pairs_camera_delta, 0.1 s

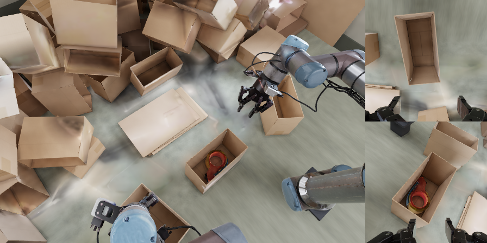R 254 -40 938, -40 71 58, -90 -42 -11, 47. L -143 265 678, -20 23 95, -74 61 -30, 85. Camera 1127, 0 -46 -89

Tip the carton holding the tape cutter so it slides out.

R: position x=-41 y=+45 z=+52 rotation rx=-18.7 ry=+5.0 rz=+12.9 grip=-1 | L: position x=+2 y=-61 z=-76 rotation rx=+6.8 ry=-3.9 rz=+6.4 grip=+3
